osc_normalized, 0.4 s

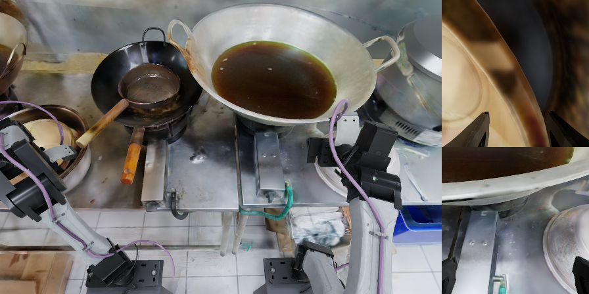R 274 -304 303, 82 0 -57, 1 -100 0, 90. L 303 539 77, 8 6 -100, -69 -71 -10, 45. Camera -117 4 856, 56 -3 -83, -2 -100 3

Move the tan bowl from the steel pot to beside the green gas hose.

[0.031, -0.216, -0.076, -0.012, 0.161, 0.003, -1.00, 0.003, 0.003, 0.002, 0.004, 0.001, 0.000, 1.00]
